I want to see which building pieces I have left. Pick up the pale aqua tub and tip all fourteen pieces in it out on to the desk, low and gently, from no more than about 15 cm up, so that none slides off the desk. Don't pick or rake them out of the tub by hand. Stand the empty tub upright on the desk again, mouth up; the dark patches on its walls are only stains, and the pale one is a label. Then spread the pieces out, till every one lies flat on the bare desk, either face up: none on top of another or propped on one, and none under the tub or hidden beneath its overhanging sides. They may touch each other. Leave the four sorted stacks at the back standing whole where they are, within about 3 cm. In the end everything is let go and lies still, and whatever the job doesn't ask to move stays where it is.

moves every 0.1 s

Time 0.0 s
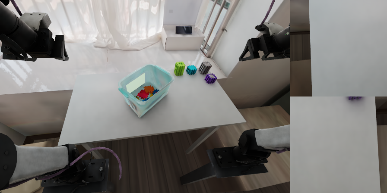C551 R605566357496590543600499510090 L428563338494588548599500511089

L507503500498507503476
L515506499497514507476
L520509498495520510487
L522511497494523512500
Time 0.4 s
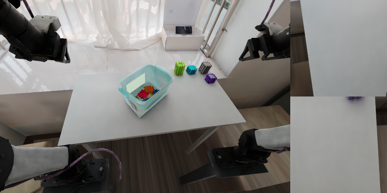C551 R605566357496590543600499510090 L432564338496589546600504501066

L520509496494523513500
L520508495494523513500
L519509495494523513500
L519510495494523513500
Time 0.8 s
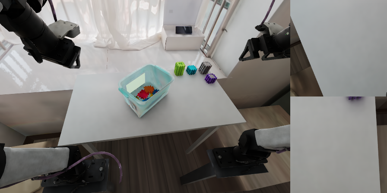C551 R605566357496590543600499510090 L440567338497591542595516473066

L518511495494523513500
L519511496493523514500
L518512496493523514500
L518512496493523514500
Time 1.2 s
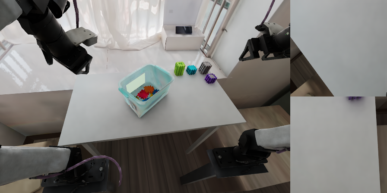C551 R605566357496590543600499510090 L448570337496592538583524450066

L517513496493523514500
L517512496493523514500
L518512496493523514500
L517512496493523514500
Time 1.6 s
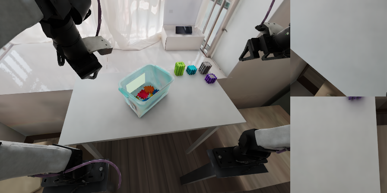C551 R605566357496590543600499510090 L455573337494594535565530430066

L517512495493523514500
L517512495493522514500
L517512495493523514500
L517511496493523514500
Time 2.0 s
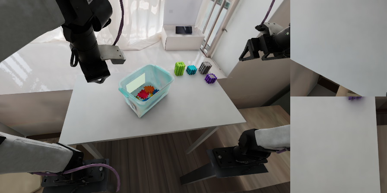C551 R605566357496590543600499510090 L462576337490595531542532415066

L516511496493523514500
L516510496493523514500
L517509497494523514500
L517507497494523514500
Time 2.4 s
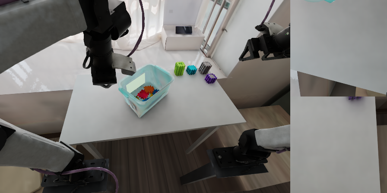C551 R605566357496590543600499510090 L469580336486595527517529406066

L517506498494523514500
L517505498495523513500
L518504499495524513500
L518503498495524513500
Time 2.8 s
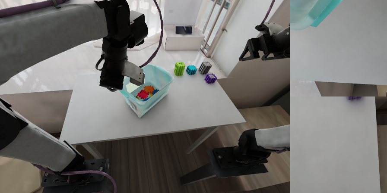C551 R605566357496590543600499510090 L476583335481595526490524403066

L518503499495524513500
L518504499495524513500
L517504499495524514500
L518504499494524514500
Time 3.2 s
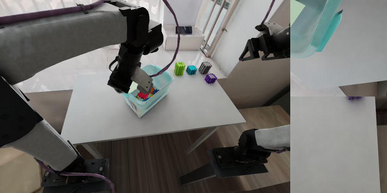C551 R605566357496590543600499510090 L484586335477594526465517408066

L510501499496517510500
L509501499496516510500
L507500498496515509500
L509501498496515510500
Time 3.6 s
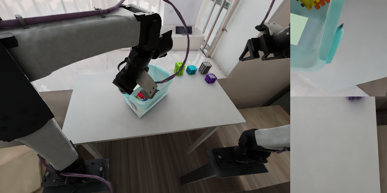C551 R605566357496590543600499510090 L487587335474593527451512414066

L506501498497511508500
L504500498497510507500
L503499498497509507500
L505499498497510507500
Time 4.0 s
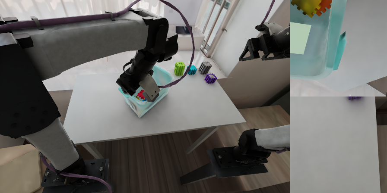C551 R605566357496590543600499510090 L491589335472592528441507420066

L506500498497510508500
L505500498497510508500
L502499498497508507500
L499498498498506505500
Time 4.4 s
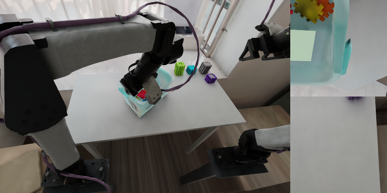C551 R605566357496590543600499510090 L493590335471591528434503425066

L497497498498503504500
L497497497499502504500
L497497497499502503500
L497497497499502503500
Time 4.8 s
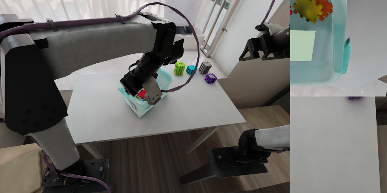C551 R605566357496590543600499510090 L493590335470591529433501426066

L497498498499501503500
L498498499
hold
hold
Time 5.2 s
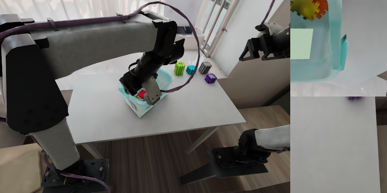C551 R605566357496590543600499510090 L492589335469591528432500426066

hold
hold
hold
L501515500
L502528500500501500500
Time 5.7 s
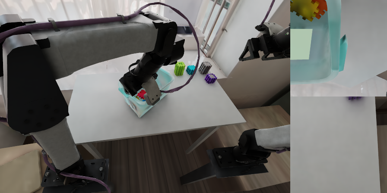C551 R605566357496590543600499510090 L492590335468591528432499426066

L501530500
L503530502
L505525504502500497500
L503526503502500497500
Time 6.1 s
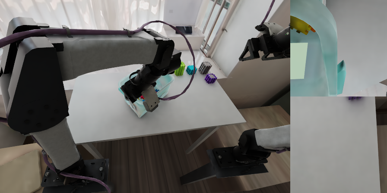C551 R605566357496590543600499510090 L492599334467590527432497427066

L503523502
L503520503
L503516503
L502515502
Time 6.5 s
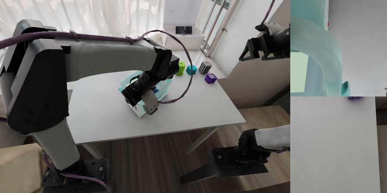C551 R605566357496590543600499510090 L492604335468591528432499427066

L501515501
L500515500
L500515500
L500514500
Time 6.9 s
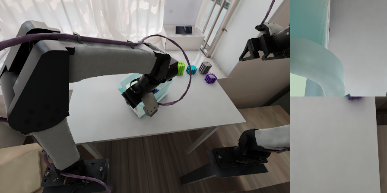C551 R605566357496590543600499510090 L493607335469591529432500427066

L500510500
L499508500
L499506499
L498506499
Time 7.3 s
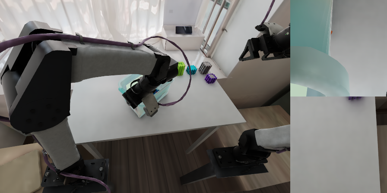C551 R605566357496590543600499510090 L493608335469591529432500427066

L498506498
L498506498
L498505499
L500502500
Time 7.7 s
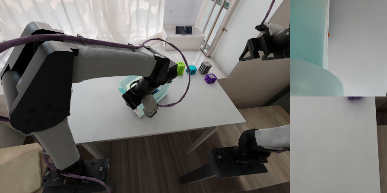C551 R605566357496590543600499510090 L493609335469591529432499427066

hold
hold
hold
hold
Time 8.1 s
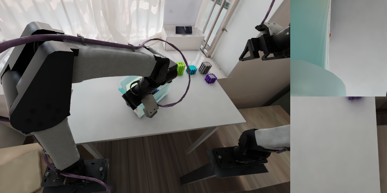C551 R605566357496590543600499510090 L493609335469591529432500427066

L500500499499500500460
L500500499499500500460
L500500499499500500460
L500500499499500500473
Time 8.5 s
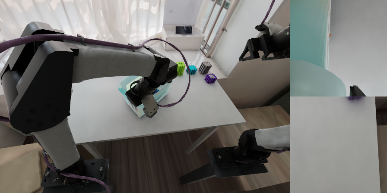C551 R605566357496590543600499510090 L493609335469591529432500427014

L500500499499500500483
L500500499499500500489
L500500499499500500489
L500500499499500500489
L500479499
L500458499
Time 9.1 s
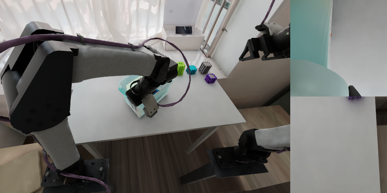C551 R605566357496590543600499510090 L493607334469591527431498427011

L508449497499496494490
L516448497501491488490
L522457495502486483490
L524463493501483480490
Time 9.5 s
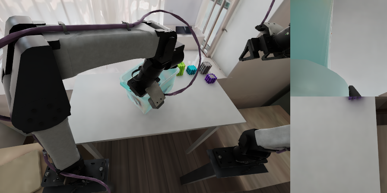C551 R605566357496590543600499510090 L497594333476595522436502423011

L527471493500481479490
L531476494499481478490
L535481496499481477490
L538485497499480476490
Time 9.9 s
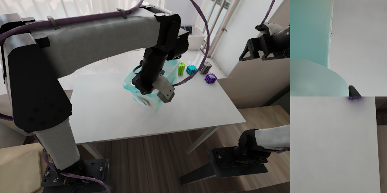C551 R605566357496590543600499510090 L504589329489599513450506414011

L541487499499480476490
L544486501500480474490
L548486505501480473490
L549485506501480472490
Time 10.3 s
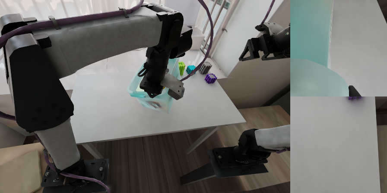C551 R605566357496590543600499510090 L512589326503600506468507406011

L551486508501480472490
L552487508500481472490
L553491508500481472490
L553495508499481472490
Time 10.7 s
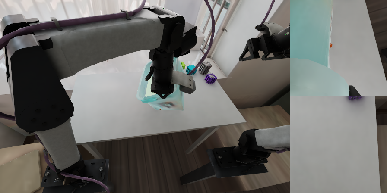C551 R605566357496590543600499510090 L522590325520598503487506401011

L552498509499482473490
L550495511500483474490
L548491513502485475490
L539487514504490479490
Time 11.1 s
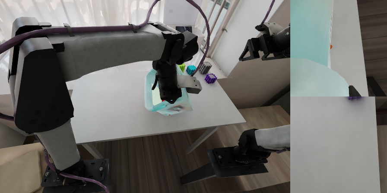C551 R605566357496590543600499510090 L531595324533595501503500400011

L536486514505492481490
L533486514505493483490
L531488513505493483490
L530489512505494484490
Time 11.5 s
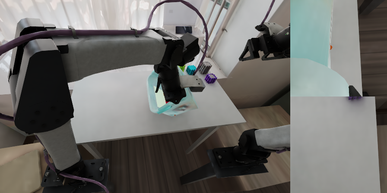C551 R605566357496590543600499510090 L535596325539592502510497401011

L528489512505495485490
L528486513505495485490
L529486513506496485490
L528487512506496486490
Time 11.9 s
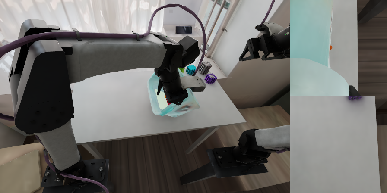C551 R605566357496590543600499510090 L537598325542591502514495401011

L524487512506498487490
L522485512507499488490
L520483512507499489490
L519483513508499489490
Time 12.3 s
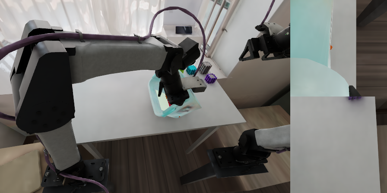C551 R605566357496590543600499510090 L539598325544590502516494401011

L518483512508499489490
L518483512508500490490
L517483511507500490490
L515483510507500491490
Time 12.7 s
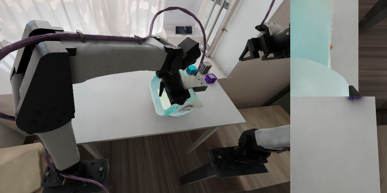C551 R605566357496590543600499510090 L541598326547588504516495401011

L512484509506500492490
L509487507505500494490
L505489504503500496490
L502491502502500498490
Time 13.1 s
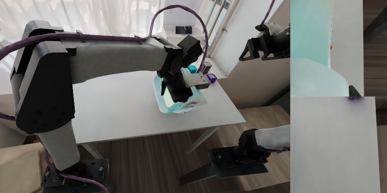C551 R605566357496590543600499510090 L543596328551586506516498401011

L501492501
L500493501
L500493501
L500494501
L500495501
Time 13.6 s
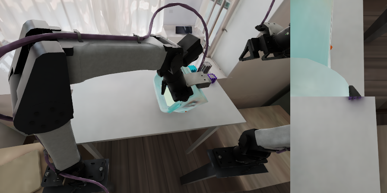C551 R605566357496590543600499510090 L544595328552585507516499401011

L500498500
hold
L498502499
L498502500
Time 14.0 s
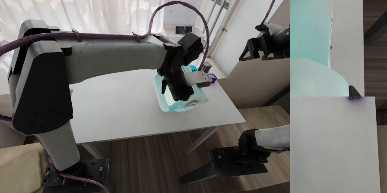C551 R605566357496590543600499510090 L544594328552585507516499401011

L499502500
hold
hold
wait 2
L494507500501500492490
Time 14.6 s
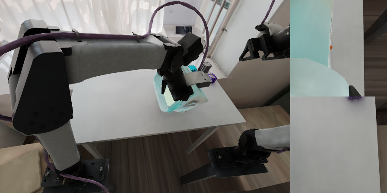C551 R605566357496590543600499510090 L543595328552585508516499401011

L487514499503500484490
L481521496503500477490
L482521499504501473490
L489514504506501468490
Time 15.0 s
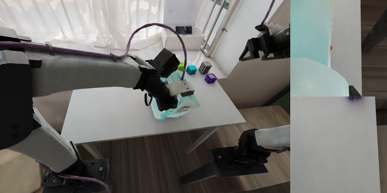C551 R605566357496590543600499510090 L534604325563577509518497402011

L493508505508502465490
L493500502507503465490
L490495500507503465490
L494489498506504469490
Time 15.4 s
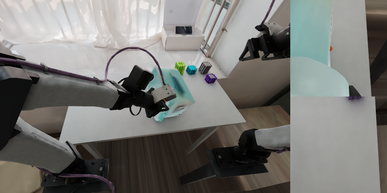C551 R605566357496590543600499510090 L528608326580559514519498402011

L497485497506505471490
L509484497505505475490
L518486498505505478490
L532490501505505482490
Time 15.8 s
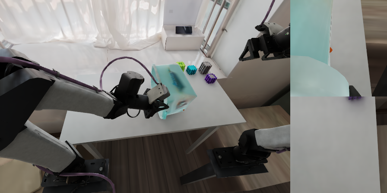C551 R605566357496590543600499510090 L529606327591538517519497402011

L540493502504504484490
L537493500504504487490
L539489505505502487490
L540490509504500488490
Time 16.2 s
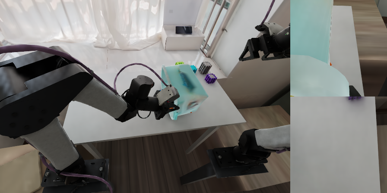C551 R605566357496590543600499510090 L541606327595530513515496401011

L541492510505499489490
L543494510504499490490
L543495510504499490490
L541497510504499491490
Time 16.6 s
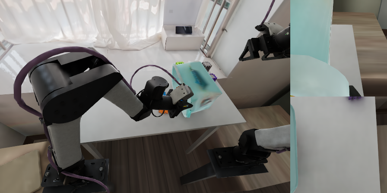C551 R605566357496590543600499510090 L555605329597522514515497401011

L541499510503498491490
L540501508503498491490
L539502508503499492490
L534504507502499492490
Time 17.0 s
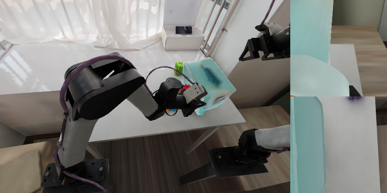C551 R605566357496590543600499510090 L569604331598515514514498401011

L527506507502499493490
L521508506501498494490
L516510504501499495490
L513511503500499496490
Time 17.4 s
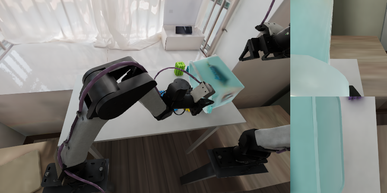C551 R605566357496590543600499510090 L577603333598510515515499401011

L508511502500500497490
L505513501501500493490
L503515500502500489490
L499516499502500488490
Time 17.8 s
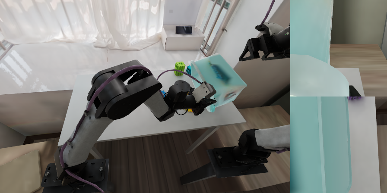C551 R605566357496590543600499510090 L579604334599503515515499401011

L494515498501500488490
L490509497502500488490
L488505496503500488490
L489508496502500492490
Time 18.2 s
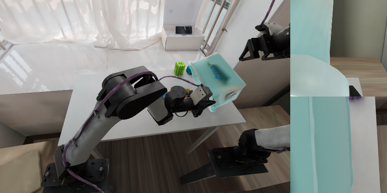C551 R605566357496590543600499510090 L579603334599492515515499401011

L490512496500500496490
L491517497
L491521497
L492523497
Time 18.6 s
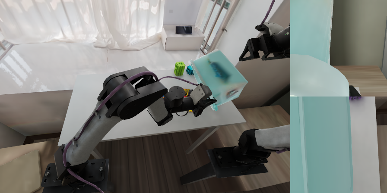C551 R605566357496590543600499510090 L579601334598488515515500401011

L492524497
L494523498498500503490
L496515499
L498504499
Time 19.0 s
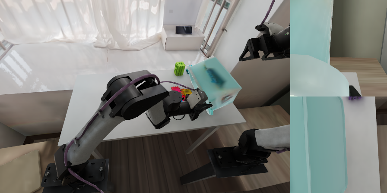C551 R605566357496590543600499510090 L577608333599492515515498401011

L499496499
L500494500
L500496500
L500498499
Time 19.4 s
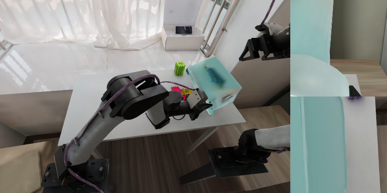C551 R605566357496590543600499510090 L577608332598491515515498401011

L500498500
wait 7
L500479500499500508490
L500460500498500515490
L499460510499499522490
L498467520501499524490
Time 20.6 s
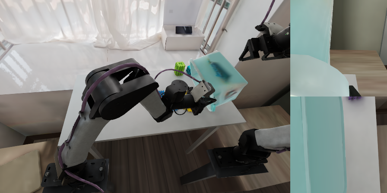C551 R605566357496590543600499510090 L577595333599501515515500401011

L492493526500499529490
L486517527496499535490
L474523518493501537490
L467513509493503536490
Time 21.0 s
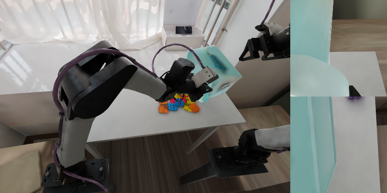C551 R605566357496590543600499510090 L572595343594529518518503402011

L460496499494505531490
L457484494495506527490
L461484491496506522490
L460487487495506520490
